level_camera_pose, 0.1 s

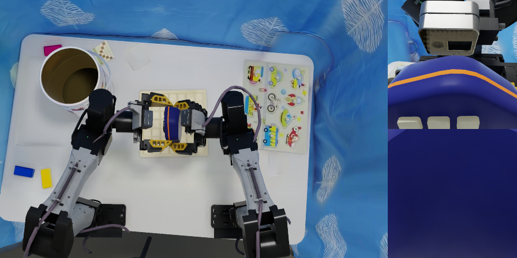R -57 1166 166, -98 20 3, 4 4 100, 85. L -69 1124 172, 99 13 -2, -1 -6 -100, 92. Camera 1364, 0 99 14, 100 0 0
R486792291402520503504504600085 L483781293599513498499494400092

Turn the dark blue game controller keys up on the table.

R485790290402518501501502600078 L485782295599515496496499400092
